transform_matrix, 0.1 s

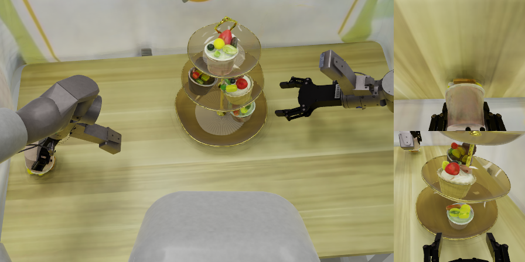R 569 -224 108, 29 85 -44, 95 -29 8, 70. L 491 353 52, 4 52 -86, -100 4 -2, 51. Camera -79 27 1047, 52 -4 -85, -7 -100 0
right matrix: 0.060 0.955 0.291 0.569 0.445 -0.286 0.848 -0.224 0.893 0.079 -0.442 0.108; gripper: 0.070
left matrix: -0.027 -0.999 0.036 0.491 -0.856 0.042 0.515 0.353 -0.516 -0.017 -0.856 0.052; gripper: 0.051

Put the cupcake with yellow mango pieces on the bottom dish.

right matrix: 0.058 0.955 0.291 0.569 0.446 -0.286 0.848 -0.223 0.893 0.081 -0.443 0.108
left matrix: -0.025 -0.999 0.038 0.492 -0.856 0.041 0.515 0.353 -0.516 -0.020 -0.856 0.084; gripper: 0.010
